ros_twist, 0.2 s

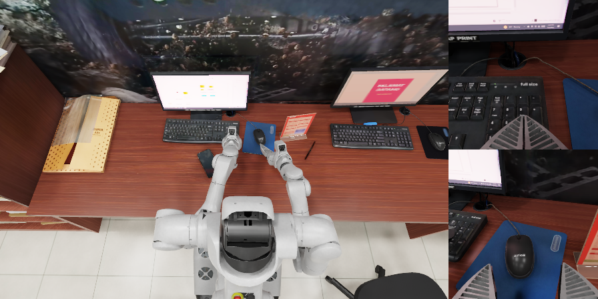R 521 -160 111, 80 18 -57, 22 -98 0, 78. L 624 31 51, 77 -4 -64, -5 -100 1, 0. Camera -140 40 1302, 47 3 -88, 2 -100 -2

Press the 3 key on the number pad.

right_twist: {linear: {x: 0.000, y: 0.000, z: 0.000}, angular: {x: 0.00, y: 0.00, z: 0.00}}
right_gripper: {position: 0.080}
left_twist: {linear: {x: -0.005, y: -0.008, z: -0.031}, angular: {x: 0.00, y: 0.00, z: 0.00}}
left_gripper: {position: 0.000}
